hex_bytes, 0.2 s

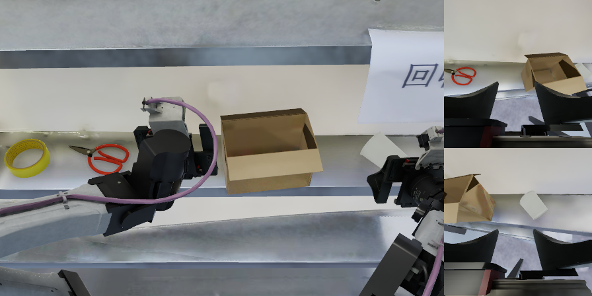R 330 747 526, -22 36 91, 97 18 17, 85. L -79 670 550, 16 27 95, 98 -16 -12, 87. Camera 850, -2 77 63, 100 2 0

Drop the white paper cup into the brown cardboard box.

74E8EB7D98D07FB76E018800800800800800800000
